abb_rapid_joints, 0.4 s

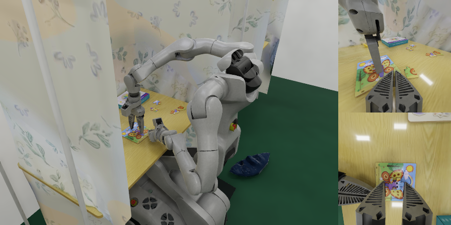R joints 11 5 -121 -62 57 -53 46, 513 49 29, 0 0 -100, 100 0 0, 66. L joints 112 28 22 -134 -14 36 5, 439 9 20, 75 -44 -49, -51 -86 0, 4. Camera -419 1022 1061, 48 -67 -56, -81 -58 0
T_ROB_R: MoveAbsJ [10.6,5.1,-120.7,-62.4,57.4,-52.8,46.3], vmax, fine, tool0;
T_ROB_R: g_MoveTo 66.1;
T_ROB_L: MoveAbsJ [112.5,27.8,22.0,-134.4,-14.4,36.4,5.4], vmax, fine, tool0;
T_ROB_L: g_MoveTo 4.1;

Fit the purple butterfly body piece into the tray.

T_ROB_R: MoveAbsJ [9.6,5.5,-120.8,-61.2,57.2,-52.7,45.9], vmax, fine, tool0;
T_ROB_R: g_MoveTo 63.0;
T_ROB_L: g_MoveTo 4.4;
